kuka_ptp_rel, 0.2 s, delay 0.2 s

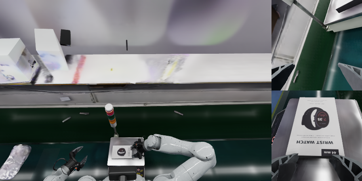R joints -154 30 130 -129 64 16 22, 279 -46 124, 0 64 -77, 100 -1 0, 58. L joints 140 -77 -149 -135 2 -26 -62, 262 331 187, 80 -39 -45, -57 -28 -77, 79. Camera -56 -52 1235, 67 -2 -74, -2 -100 1

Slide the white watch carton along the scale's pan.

R: PTP_REL {A1 -0.43, A2 0.91, A3 0.54, A4 0.17, A5 0.63, A6 0.06, A7 -0.56}
R: GRIP(56.6)
L: PTP_REL {A1 -0.80, A2 -0.48, A3 1.17, A4 0.91, A5 1.90, A6 -4.26, A7 0.85}
